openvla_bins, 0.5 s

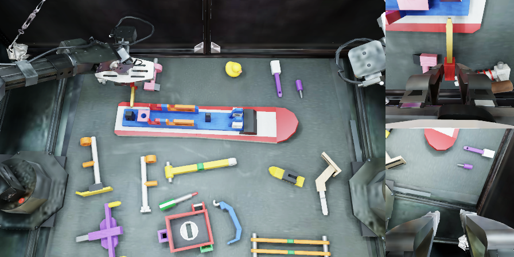R 358 -112 629, -6 16 99, -27 -95 14, 24. L -169 -131 920, 7 9 99, -100 -4 7, 17. Camera 849, -4 -35 -94

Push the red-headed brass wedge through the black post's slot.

128 128 128 128 128 128 100 128 131 128 130 127 128 0
